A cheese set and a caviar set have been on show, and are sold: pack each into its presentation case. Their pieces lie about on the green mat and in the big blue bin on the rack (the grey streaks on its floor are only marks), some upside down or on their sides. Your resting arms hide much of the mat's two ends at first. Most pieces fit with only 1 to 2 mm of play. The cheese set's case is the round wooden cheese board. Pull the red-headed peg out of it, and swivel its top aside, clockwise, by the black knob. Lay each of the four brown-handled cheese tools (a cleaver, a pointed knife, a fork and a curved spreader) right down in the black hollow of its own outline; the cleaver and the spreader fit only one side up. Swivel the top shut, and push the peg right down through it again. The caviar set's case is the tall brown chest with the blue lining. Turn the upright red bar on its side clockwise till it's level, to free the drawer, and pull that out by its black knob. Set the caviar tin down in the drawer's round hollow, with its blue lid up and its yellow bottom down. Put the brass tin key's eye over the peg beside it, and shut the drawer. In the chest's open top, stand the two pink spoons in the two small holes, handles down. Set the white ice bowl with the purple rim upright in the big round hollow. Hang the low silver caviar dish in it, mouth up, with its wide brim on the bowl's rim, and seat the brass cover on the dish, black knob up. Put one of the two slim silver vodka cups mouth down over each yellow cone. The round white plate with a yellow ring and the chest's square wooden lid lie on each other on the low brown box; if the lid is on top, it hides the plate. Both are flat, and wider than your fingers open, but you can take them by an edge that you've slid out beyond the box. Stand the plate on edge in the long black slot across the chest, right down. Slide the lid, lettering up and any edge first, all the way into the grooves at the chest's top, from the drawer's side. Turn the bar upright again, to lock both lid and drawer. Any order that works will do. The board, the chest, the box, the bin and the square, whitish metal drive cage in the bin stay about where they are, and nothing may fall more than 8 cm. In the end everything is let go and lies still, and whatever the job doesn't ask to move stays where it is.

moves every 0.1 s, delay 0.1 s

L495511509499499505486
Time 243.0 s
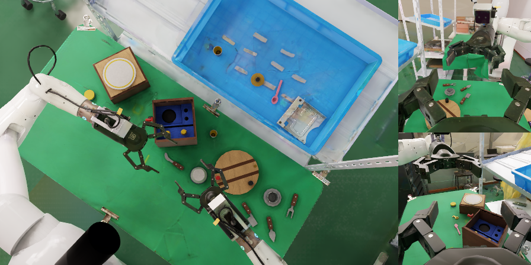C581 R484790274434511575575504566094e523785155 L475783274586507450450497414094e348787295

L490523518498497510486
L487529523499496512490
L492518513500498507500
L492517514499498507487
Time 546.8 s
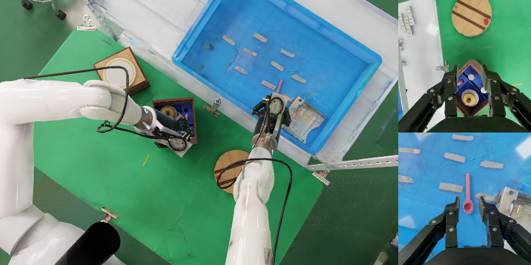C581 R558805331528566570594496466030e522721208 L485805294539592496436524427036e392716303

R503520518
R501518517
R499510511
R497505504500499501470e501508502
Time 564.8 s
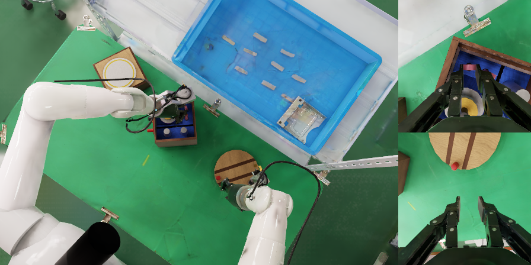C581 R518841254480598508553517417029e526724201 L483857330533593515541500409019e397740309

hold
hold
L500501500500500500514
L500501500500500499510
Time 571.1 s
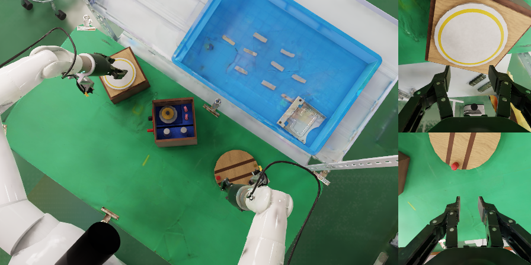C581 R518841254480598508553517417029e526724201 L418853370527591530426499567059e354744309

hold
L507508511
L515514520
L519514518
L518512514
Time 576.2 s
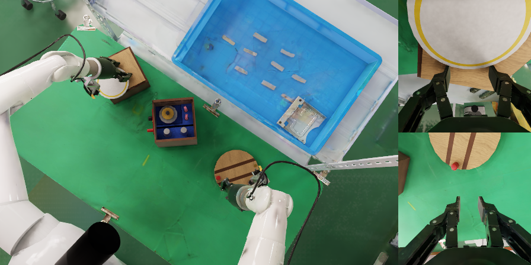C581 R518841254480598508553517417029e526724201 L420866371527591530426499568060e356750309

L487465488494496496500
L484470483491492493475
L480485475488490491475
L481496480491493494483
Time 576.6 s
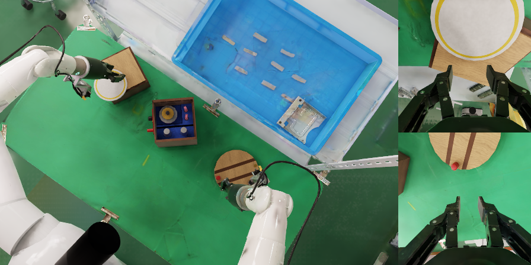C581 R518841254480598508553517417029e526724201 L415857364532592523422511562046e348747307

L483495482492492493489
L482493475489490490492
L479495475489487488494
L483496481490486487500
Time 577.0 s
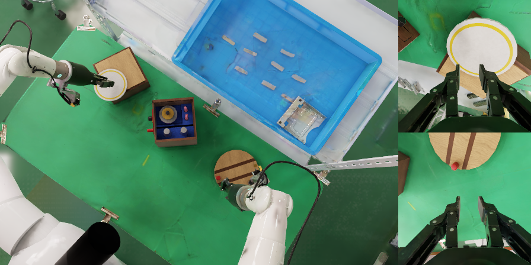C581 R518841254480598508553517417029e526724201 L408855354541590515418529549030e337748301

L486497485492487487500
L488497489493486487500
L490498491493486486500
L492498493493486486500
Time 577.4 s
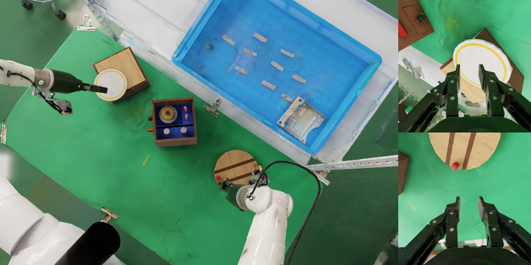C581 R518841254480598508553517417029e526724201 L404854346555582513418550529029e325750292

L492499496493485486500
L493500497494485486500
L492502498494484487500
L493502498494484487500
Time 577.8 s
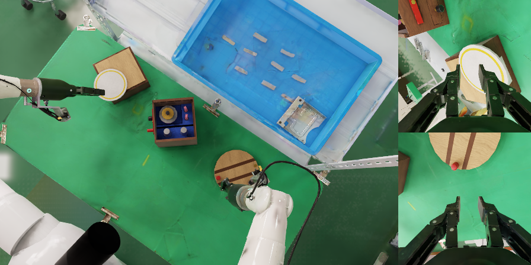C581 R518841254480598508553517417029e526724201 L403853343568571518427568510029e319751286

L494502498494485486500
L494503499493485486500
L495503499493485486500
L497502497494485486500
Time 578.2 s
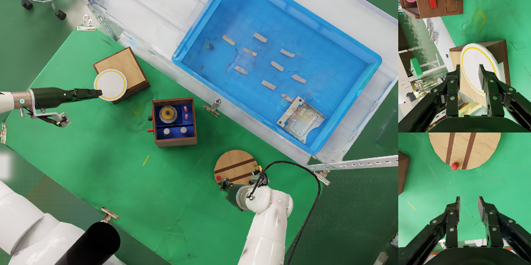C581 R518841254480598508553517417029e526724201 L402854342577558528442581492029e317752284

L496503498494485486500
L497503498493485486500
L497503497494486486500
L497503497494486486500
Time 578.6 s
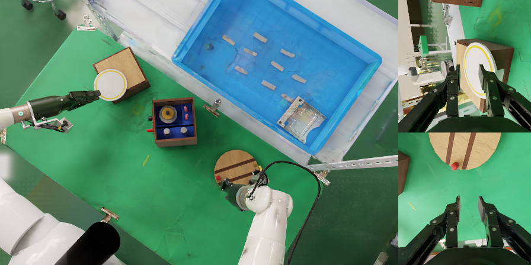C581 R518841254480598508553517417029e526724201 L401854342580544540463590475029e319760285

L497504497494486486500
L497503497495486486500
L498503497495486486500e501534484
L498502497495486486500e500533481
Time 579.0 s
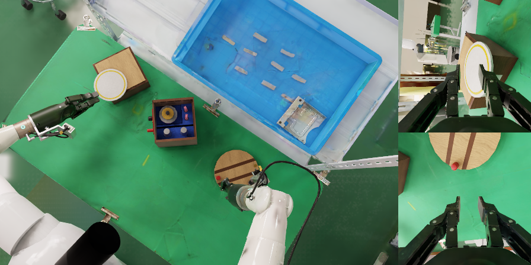C581 R518841254480598508553517417029e526724201 L401855340579531553488592464029e321773282

L497502497496486486500
L497502497496486486500
L498502497496487486500
L498502498496487486500
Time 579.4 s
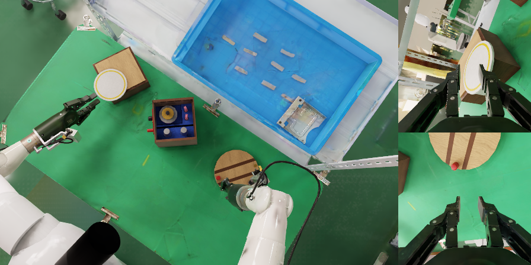C581 R518841254480598508553517417029e526724201 L400855339572519567515590458029e323786274

L497502498496486486500e504529470
L497502497495486486500e504527467
L497504496495486486500
L498503496496486485500
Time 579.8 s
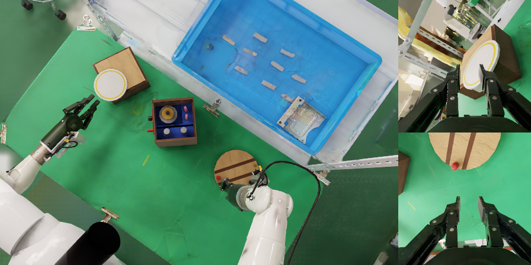C581 R518841254480598508553517417029e526724201 L399855339560510579540582459029e326798263

L498502497496486486500
L498502497496486486500e514522467
L497502497496486486500e515522464
L498505495496487486500
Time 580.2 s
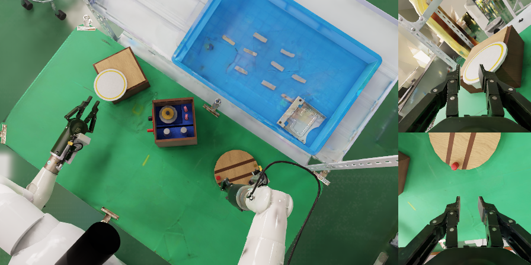C581 R518841254480598508553517417029e526724201 L398855339544504590564569466029e332808252

L499503498489492472500
L500500500483498459500
L499498502482500456500e494498489
L500499501482500456500e494498486
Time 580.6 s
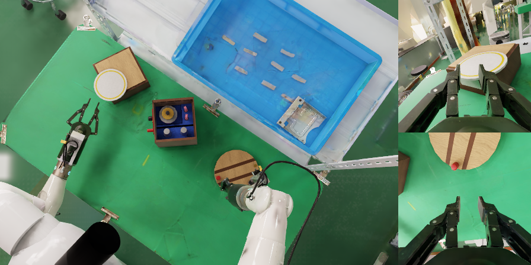C581 R518841254480598508553517417029e526724201 L398855338537502593590524464029e336812246

L501502498481500456500
L502501499482501456500
L501501500482501456500
L500500501482500456500e498499492
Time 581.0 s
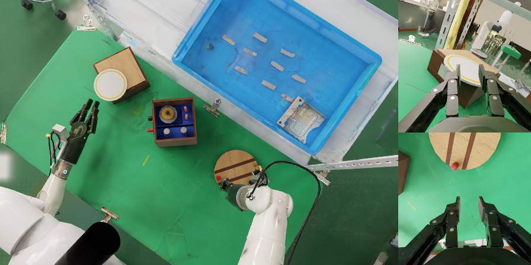C581 R518841254480598508553517417029e526724201 L397854338538502592581452467029e335812242

L501499500482500456500e497499489
L502501498482501456500
L502501499482501456500
L501501500482501456500
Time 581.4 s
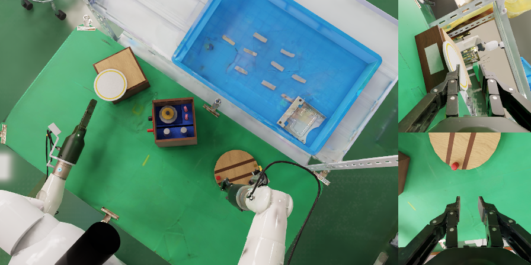C581 R518841254480598508553517417029e526724201 L396854338539500592530405487029e334812240

L501500501490500476500
L500499501498500496500e498499494
Le498499494
L501502499
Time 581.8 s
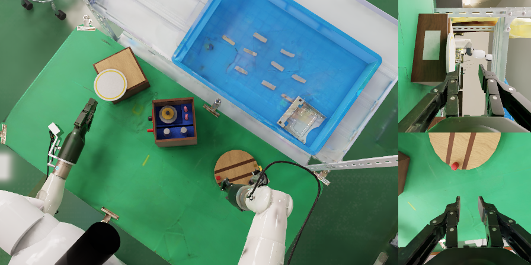C581 R518841254480598508553517417029e526724201 L395854339539499592501400499029e334812240

L502501499
hold
hold
hold
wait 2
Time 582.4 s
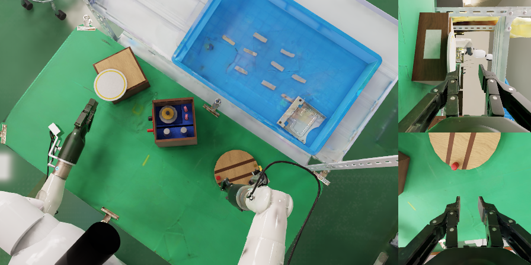C581 R518841254480598508553517417029e526724201 L396854339540500592501400499029e335812239

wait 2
L502513504
L505526507
L509523512
L511516515
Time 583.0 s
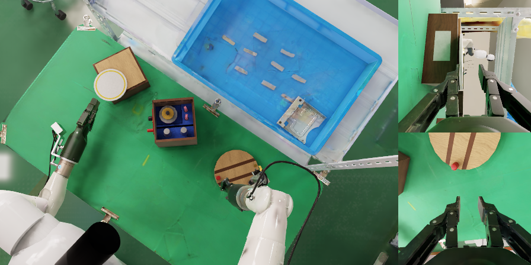C581 R518841254480598508553517417029e526724201 L396861341539500592501400500029e340815240

L511508519
L511503518
L507500513
L501500506500500500472
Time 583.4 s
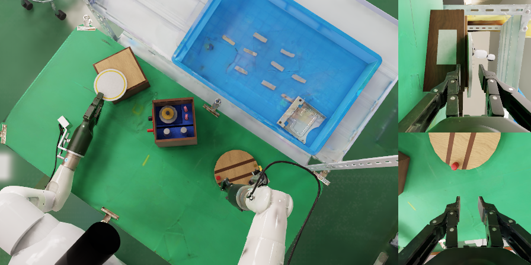C581 R518841254480598508553517417029e526724201 L400864348540500592501400499029e346818243

L499500502500500500472
L499500501500500500483
hold
hold
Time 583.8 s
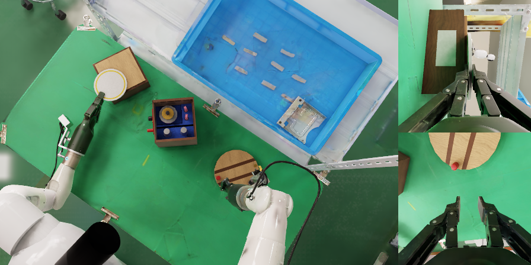C581 R518841254480598508553517417029e526724201 L400864349540499592500400499005e346818244

hold
L500493500
L500485500
L499480500
L498480501e481490496
L499488501e489495494
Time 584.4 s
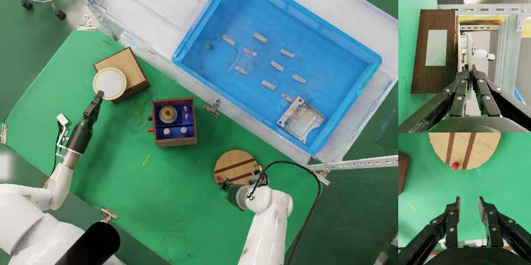C581 R518841254480598508553517417029e526724201 L401858349540500592501400500005e341815244

L500495500
hold
L500498500
L500498500
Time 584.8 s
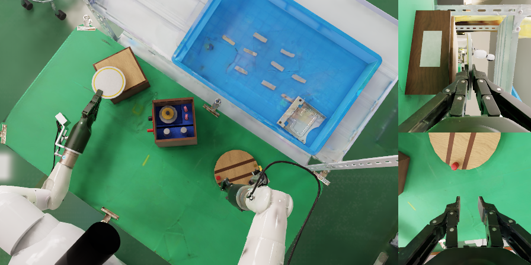C581 R518841254480598508553517417029e526724201 L400857349540500592501400500005e337813244

L500498500
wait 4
L507491497503507503496
L515483493505515506496
L517480492506518508496
L517481492506518507496
L518481491506518507496
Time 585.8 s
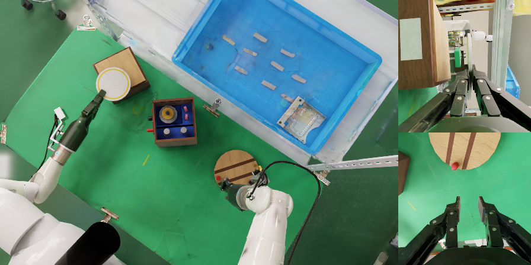C581 R518841254480598508553517417029e526724201 L406850346557498582507401492005e330807250

L517480492506517508496
L517480493506517508496
L518482492506518508496
L517482492506518509496
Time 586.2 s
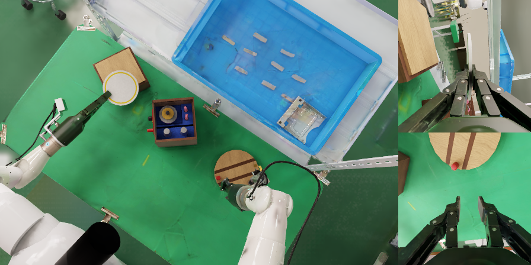C581 R518841254480598508553517417029e526724201 L414841343576498566513403482005e324797261

L516481492506517509496
L516481493506517509496
L517482492505517509496
L516482493506517509496
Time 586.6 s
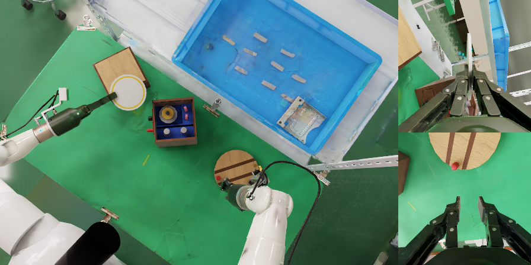C581 R518841254480598508553517417029e526724201 L422833339589504545518406471005e320785272

L516482492506517510496
L515482493507516511496
L515482493507516511496
L516485493507515511496
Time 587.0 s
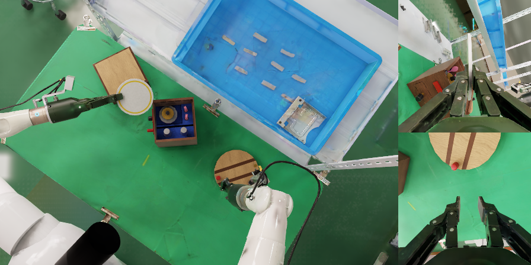C581 R518841254480598508553517417029e526724201 L429825335596513523522411459005e320772281

L515486493508514512496
L515488493507514512496
L515490494508514512496
L515492495508514513496
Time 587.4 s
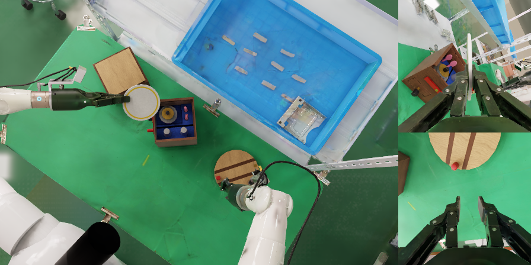C581 R518841254480598508553517417029e526724201 L437819331596527504525419447005e321762287

L516493494508513513496
L517493493509513513496
L518495491508514513496
L518495493509513513496
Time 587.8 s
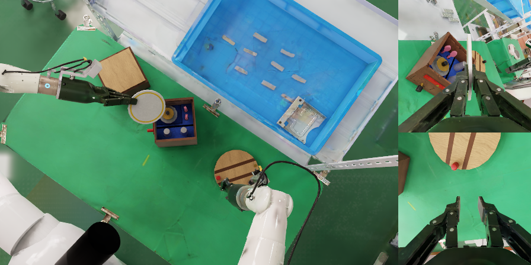C581 R518841254480598508553517417029e526724201 L444817328588546490529429435005e327758293

L518497492509513514496
L518497492509513513496
L519498492508512513496
L518500492508511514496
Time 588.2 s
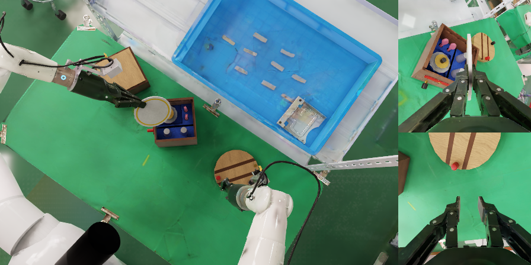C581 R518841254480598508553517417029e526724201 L451816324575563481529443423005e340753302

L519500492509512514496
L519500493510511513496
L519500492511510513496
L518500492512510513496
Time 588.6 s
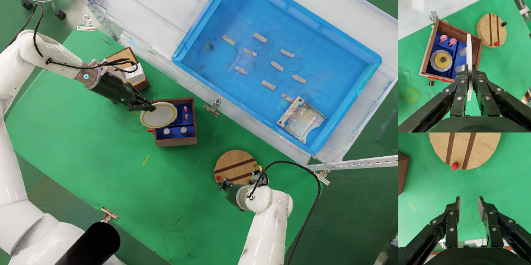C581 R518841254480598508553517417029e526724201 L459816321558579480526459413005e358744309

L519500492512511512496
L519500492513510512496
L519500492513509512496
L519502492514510511496
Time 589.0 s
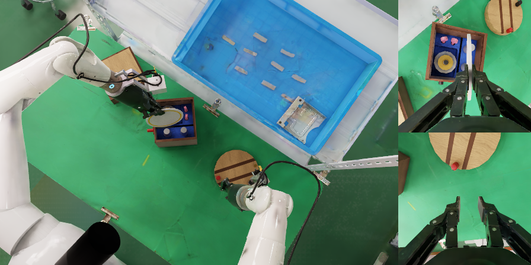C581 R518841254480598508553517417029e526724201 L466817317540591488519478404005e376733310

L519505493514510511496e544470485
L515516494511508508496e532480488
L512521497507504504496
L505522499505503503496
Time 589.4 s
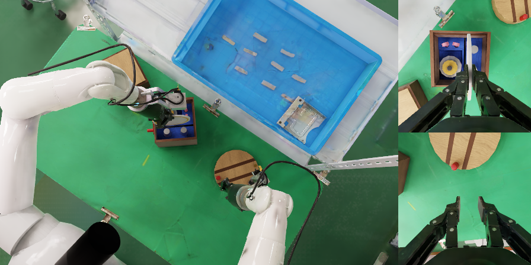C581 R518841254480598508553517417029e526724201 L473821314527596499510497401005e392725306

L504518500503502501496
L502516500
L500514501
L500510502
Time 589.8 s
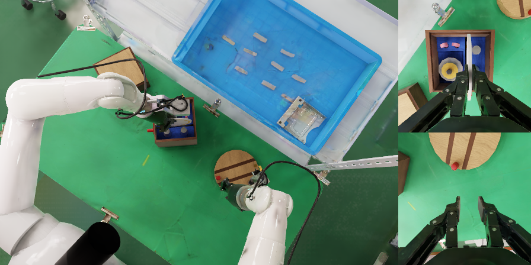C581 R518841254480598508553517417029e526724201 L474829313525597502507500400005e394727307

L500508502
L500508502
L500508501
L500508501
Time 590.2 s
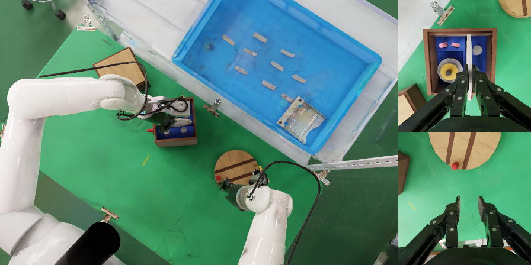C581 R518841254480598508553517417029e526724201 L474832313525597502507500400005e394729307

L500507502
L500504502
hold
hold
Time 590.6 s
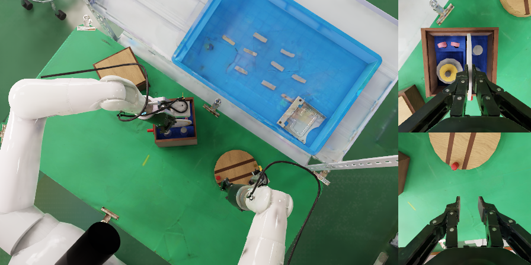C581 R518841254480598508553517417029e526724201 L474834313525597502507500400005e394731308

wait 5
L500501501
L500503501
L500504501
L500504501
L500503500
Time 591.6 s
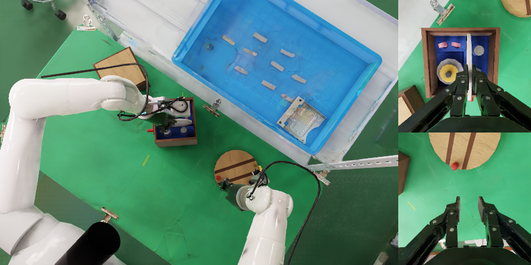C581 R518841254480598508553517417029e526724201 L474836314525597502508500400005e394731308

L500503500
L500503500
L500503500
L499503500
